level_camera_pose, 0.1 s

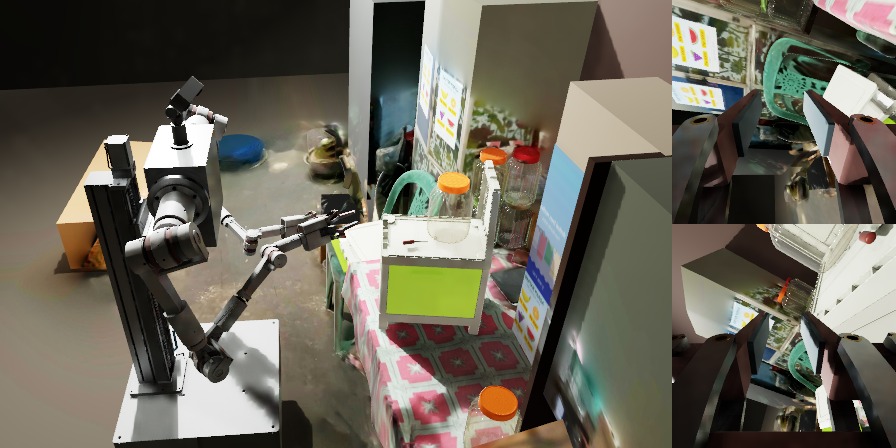R 55 1073 1601, 83 -2 56, 26 90 -36, 30. L -40 1309 1929, 85 16 50, -3 97 -26, 38. Base. Head -11 43. Camera 1467, 0 56 83, 100 0 0
R514768650583498556526590464030 L490827732585516550497597474038 B500500500 E500500

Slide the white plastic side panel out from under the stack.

R514768650583498556526590464031 L490827732585516550497596474037 B500510499
